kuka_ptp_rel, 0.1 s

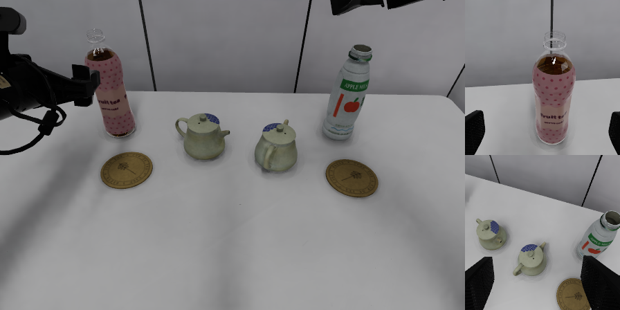R joints 22 86 -80 -2 41 3, 403 -150 335, 70 28 -66, 35 -94 -2, 70. L joints -6 96 -44 -1 -30 2, 464 265 197, 94 -8 -34, -9 -100 -1, 99. Camera 27 4 442, 73 -1 -68, 0 -100 2

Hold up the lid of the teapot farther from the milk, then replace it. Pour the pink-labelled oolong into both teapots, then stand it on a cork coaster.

R: PTP_REL {A1 0.62, A2 2.33, A3 -1.57, A4 -0.12, A5 -0.54, A6 0.12}
L: PTP_REL {A1 0.00, A2 3.00, A3 -0.63, A4 0.38, A5 -2.55, A6 -0.43}
